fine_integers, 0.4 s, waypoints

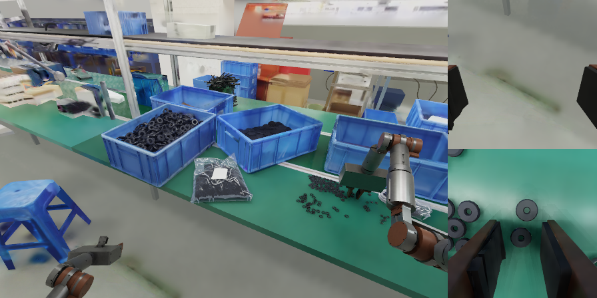R 789 -527 17, 18 -7 -98, -33 -94 0, 24. L 665 461 -161, 74 1 -67, 2 -100 0, 72. Base. Camera 144 2 633, 85 0 -53, 0 -100 0
78878,-52661,1692,30491,-5153,2937,2386,66543,46144,-16068,-28661,-257,-12729,7200,0,0,0

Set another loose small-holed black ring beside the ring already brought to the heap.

77376,-52167,7192,30574,-4955,2939,2212,66622,46142,-15987,-28652,-261,-12751,7200,-44,-2,-11
